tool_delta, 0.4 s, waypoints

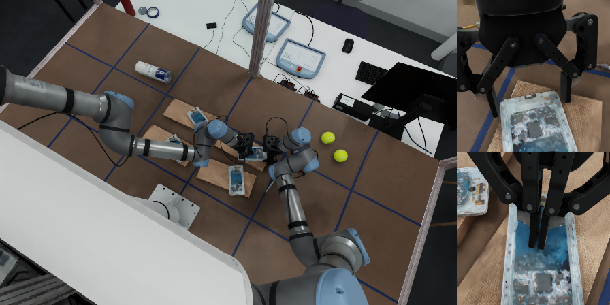R 194 1216 351, -42 91 1, 2 0 100, 87. L 122 1194 351, 57 81 -13, -22 0 -97, 6. Camera 1247, 0 96 28, 100 0 0

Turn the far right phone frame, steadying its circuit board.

R501501502500500500501 L501497506500500500495
